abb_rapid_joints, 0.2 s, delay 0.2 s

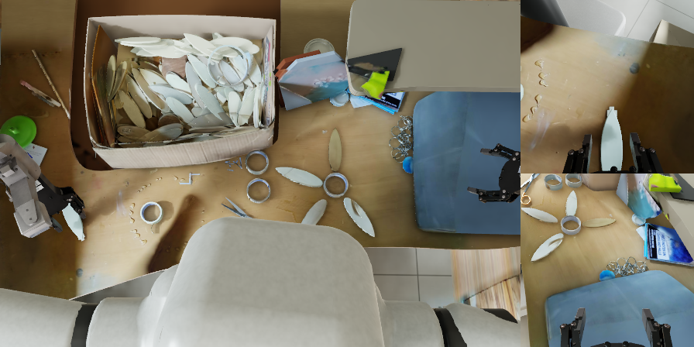R joints 51 112 -84 -101 44 -26 51, 284 -408 152, 36 61 -71, 93 -33 18, 69. L joints -96 81 131 -90 -3 -58 -70, 202 404 37, -42 -27 -87, -52 85 -1, 47. Camera 52 6 1021, 25 0 -97, 1 -100 0
T_ROB_R: MoveAbsJ [51.4,111.7,-84.4,-101.1,44.3,-25.7,50.9], vmax, fine, tool0;
T_ROB_R: g_MoveTo 69.1;
T_ROB_L: MoveAbsJ [-96.2,81.1,130.7,-89.6,-3.0,-57.9,-69.6], vmax, fine, tool0;
T_ROB_L: g_MoveTo 46.8;

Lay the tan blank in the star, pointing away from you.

T_ROB_R: g_MoveTo 70.2;
T_ROB_L: MoveAbsJ [-95.1,78.9,130.8,-87.5,-2.0,-59.4,-67.8], vmax, fine, tool0;
T_ROB_L: g_MoveTo 48.0;
